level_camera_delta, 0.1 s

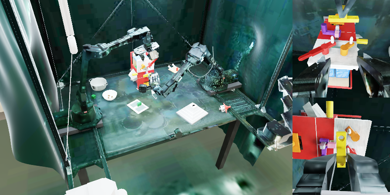R 26 767 1200, -39 2 92, -6 -100 -1, 13. L 0 654 1231, -1 96 28, -89 12 -44, 43. Camera 936, 0 62 78, 100 0 0

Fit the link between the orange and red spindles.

R494485511499501505487 L502505501497503502501
